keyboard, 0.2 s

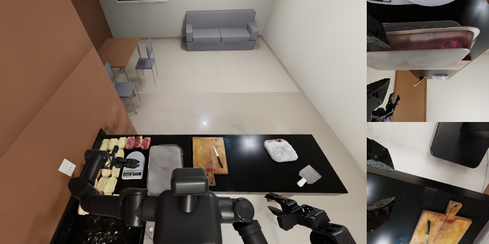R 457 957 158, -29 87 39, -24 -46 85, 49. L -353 1026 419, 96 29 2, 29 -96 0, 56. Camera 1180, -2 79 62, 100 3 0

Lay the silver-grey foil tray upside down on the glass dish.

esc
